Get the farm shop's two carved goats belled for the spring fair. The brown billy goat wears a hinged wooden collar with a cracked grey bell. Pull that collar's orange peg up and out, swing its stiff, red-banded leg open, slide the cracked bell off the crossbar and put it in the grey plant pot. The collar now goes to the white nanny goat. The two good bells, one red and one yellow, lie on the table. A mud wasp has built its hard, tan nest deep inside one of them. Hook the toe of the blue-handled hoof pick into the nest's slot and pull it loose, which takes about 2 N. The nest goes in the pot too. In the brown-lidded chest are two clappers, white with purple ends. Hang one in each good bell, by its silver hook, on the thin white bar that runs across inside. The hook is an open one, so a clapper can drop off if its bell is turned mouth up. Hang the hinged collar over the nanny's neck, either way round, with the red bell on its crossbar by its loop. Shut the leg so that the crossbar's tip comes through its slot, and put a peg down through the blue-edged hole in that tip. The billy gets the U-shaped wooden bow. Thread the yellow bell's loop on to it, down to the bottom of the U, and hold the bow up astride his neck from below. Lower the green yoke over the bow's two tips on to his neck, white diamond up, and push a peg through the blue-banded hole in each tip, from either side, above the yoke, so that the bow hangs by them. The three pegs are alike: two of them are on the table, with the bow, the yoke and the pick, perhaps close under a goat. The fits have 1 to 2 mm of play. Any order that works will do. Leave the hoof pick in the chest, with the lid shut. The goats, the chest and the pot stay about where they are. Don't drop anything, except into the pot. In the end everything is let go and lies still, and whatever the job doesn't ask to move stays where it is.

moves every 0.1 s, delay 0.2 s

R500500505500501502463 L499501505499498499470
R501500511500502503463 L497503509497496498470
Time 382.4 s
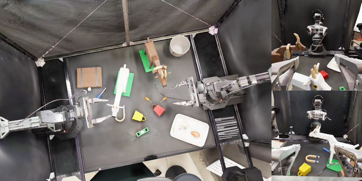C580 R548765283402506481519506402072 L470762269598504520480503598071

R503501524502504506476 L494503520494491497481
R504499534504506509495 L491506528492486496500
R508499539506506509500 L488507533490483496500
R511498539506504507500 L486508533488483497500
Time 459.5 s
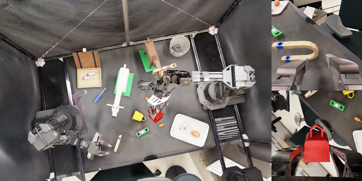C580 R527764258483568428438436455049 L464826211581551471535498594034

L504483530497496519500
L505481533496496517500
L506485527497497512500
L502486527498498510500
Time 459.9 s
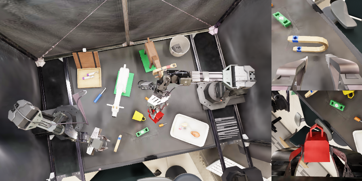C580 R527764258483568428438436455049 L463822221567569474530506595034

L499486530499498509500
L499486535499497509500
L495487537501496508500
L492488537501495507500
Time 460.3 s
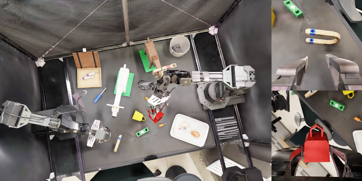C580 R527764258483568428438436455049 L460819233556579475525513596034

L490490536502495506500
L488492537503495506500
L486493537504495505500
L486494535504494505500
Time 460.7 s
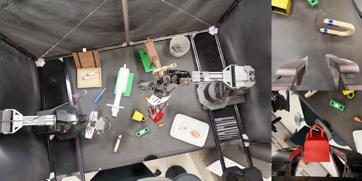C580 R527764258483568428438436455049 L455818244550584479519514597034

L485494536505494505500
L484496537505494506500
L485496535504494506500
L485497536504494506500
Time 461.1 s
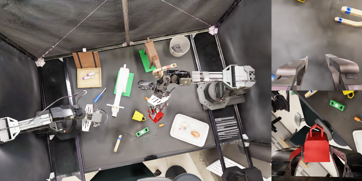C580 R527764258483568428438436455049 L448819255544589486511510599034

L484497537504494506500
L485497536504493506500
L486498537503494507500
L486499540503494507500
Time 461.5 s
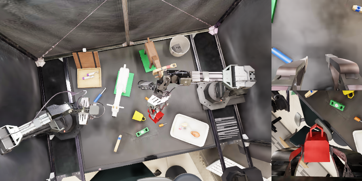C580 R527764258483568428438436455049 L439820268536593494502506600034

L487498540503494507500
L487498540502494507500
L488499542502496507500
L488499543502495507500
